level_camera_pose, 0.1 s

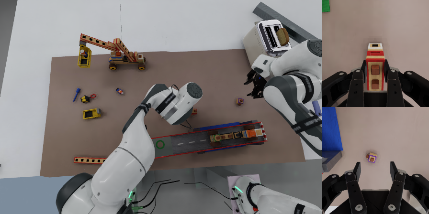R 442 696 256, 0 100 1, -13 -1 99, 57. L 53 854 169, -23 97 -6, -8 4 100, 32. Camera 934, 1 97 23, 100 -1 0
R610674314500600501487499599057 L513714292477597494492504600032

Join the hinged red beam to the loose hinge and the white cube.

L513714294473596498491500600048
